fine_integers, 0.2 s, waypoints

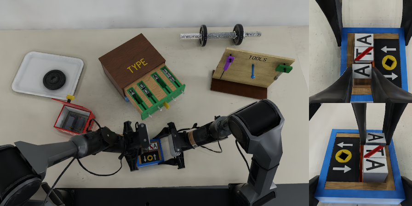R 162 -32 20, -14 81 -57, 99 17 0, 88. L 169 30 47, 7 -49 -87, -99 -15 0, 22. Camera -1 -4 865, 38 -2 -92, -3 -100 1
16159,-3150,2028,-14798,-17490,-7728,8809,16851,3011,4727,20861,-17902,5535,2192

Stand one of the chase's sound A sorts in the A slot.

16160,-3827,979,-15049,-17832,-7448,7604,17041,2919,5417,20877,-17890,5663,1660
